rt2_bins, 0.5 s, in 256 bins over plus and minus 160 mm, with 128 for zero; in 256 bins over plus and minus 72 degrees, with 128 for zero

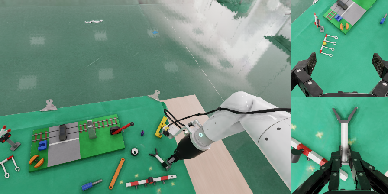R 426 -253 18, 5 30 -95, 43 -87 -25, 12. L 404 380 334, 44 -39 -81, -72 -70 -5, 99. Camera 231 -48 742, 59 -23 -77, -24 -97 9

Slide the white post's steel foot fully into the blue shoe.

0 129 135 153 129 124 140 255 133 78 124 105 136 136 172
